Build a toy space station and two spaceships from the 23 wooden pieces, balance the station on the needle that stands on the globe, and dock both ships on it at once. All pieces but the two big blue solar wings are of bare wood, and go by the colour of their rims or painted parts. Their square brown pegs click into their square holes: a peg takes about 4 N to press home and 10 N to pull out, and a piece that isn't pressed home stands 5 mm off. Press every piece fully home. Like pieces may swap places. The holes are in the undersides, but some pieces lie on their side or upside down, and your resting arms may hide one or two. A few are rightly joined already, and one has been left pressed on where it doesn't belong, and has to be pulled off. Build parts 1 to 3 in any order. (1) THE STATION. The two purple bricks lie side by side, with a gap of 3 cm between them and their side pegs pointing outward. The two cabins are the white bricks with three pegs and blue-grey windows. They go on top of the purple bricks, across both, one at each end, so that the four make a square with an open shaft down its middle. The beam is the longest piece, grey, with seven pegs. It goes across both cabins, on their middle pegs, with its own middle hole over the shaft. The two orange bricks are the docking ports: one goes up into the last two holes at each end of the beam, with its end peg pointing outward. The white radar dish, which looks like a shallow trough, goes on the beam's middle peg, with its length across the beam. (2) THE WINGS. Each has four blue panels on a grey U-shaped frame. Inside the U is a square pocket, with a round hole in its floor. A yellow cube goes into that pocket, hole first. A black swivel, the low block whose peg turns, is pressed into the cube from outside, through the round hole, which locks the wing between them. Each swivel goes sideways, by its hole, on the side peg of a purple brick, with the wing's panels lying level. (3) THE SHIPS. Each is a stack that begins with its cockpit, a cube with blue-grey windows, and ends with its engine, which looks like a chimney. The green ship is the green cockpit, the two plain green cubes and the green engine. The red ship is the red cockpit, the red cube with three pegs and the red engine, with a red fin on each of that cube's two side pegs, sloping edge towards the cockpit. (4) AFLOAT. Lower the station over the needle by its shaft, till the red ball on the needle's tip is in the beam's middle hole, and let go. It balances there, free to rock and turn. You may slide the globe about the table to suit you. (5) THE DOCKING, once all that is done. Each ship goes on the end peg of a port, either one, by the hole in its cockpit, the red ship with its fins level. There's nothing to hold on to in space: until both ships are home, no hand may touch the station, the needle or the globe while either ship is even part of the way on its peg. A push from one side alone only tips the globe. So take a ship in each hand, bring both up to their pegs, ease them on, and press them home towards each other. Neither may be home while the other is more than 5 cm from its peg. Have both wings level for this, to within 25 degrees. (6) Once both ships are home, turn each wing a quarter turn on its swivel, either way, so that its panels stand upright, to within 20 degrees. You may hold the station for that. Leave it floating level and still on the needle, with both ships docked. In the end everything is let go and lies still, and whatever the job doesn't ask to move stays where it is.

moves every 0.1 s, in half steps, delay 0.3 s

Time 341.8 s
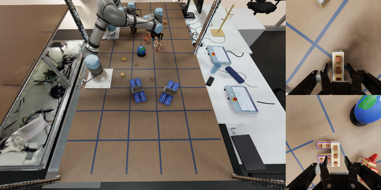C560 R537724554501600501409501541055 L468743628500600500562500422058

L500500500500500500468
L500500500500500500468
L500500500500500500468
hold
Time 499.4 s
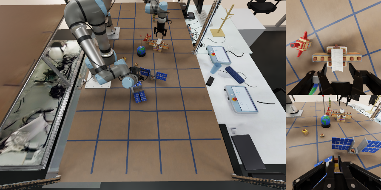C560 R493715424521562575597496476013 L545711550501600500592500462068

R609536504544514495490
R571528503529510498490
R540518502516506498490
R521510502509502500490
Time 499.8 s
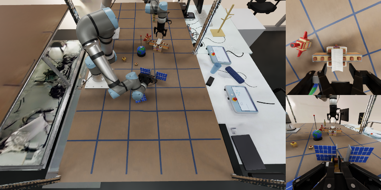C560 R512717426529535589595498470013 L545711550501600500592500462068

R509506504
R505502504
R503502503
hold
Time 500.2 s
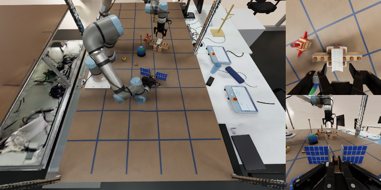C560 R519720426532526591594500467013 L545711550501600500592500462068

hold
hold
hold
hold
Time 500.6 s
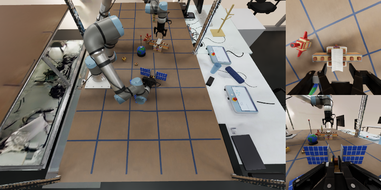C560 R520720427532525591594500467013 L545711550501600500592500462068

hold
R499502506
R503506512
R505510519
R507512525
R510512528
R510514528
R510514528
R510514528
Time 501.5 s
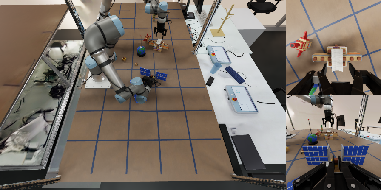C560 R520721429532526591594500467013 L545711550501600500592500462068

R510514528
R510514528
R510514528
R508514527
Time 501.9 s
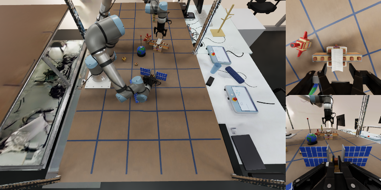C560 R521722432532526591594500467013 L545711550501600500592500462068

R509512526
R507512523501500498490
R506510520
R505510518
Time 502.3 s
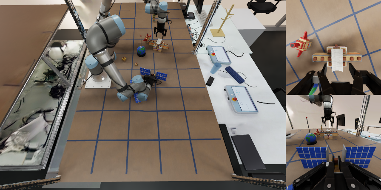C560 R522724435532526591594500467013 L545711550501600500592500462068

R503508512
R502508510
R502508505
R501506503
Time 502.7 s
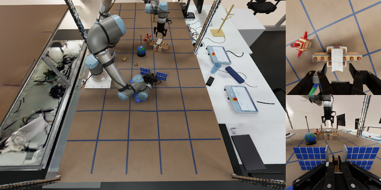C560 R523725438532525591594500467013 L545711550501600500592500462068

R501506503
R499504502
R499504502
R500504500
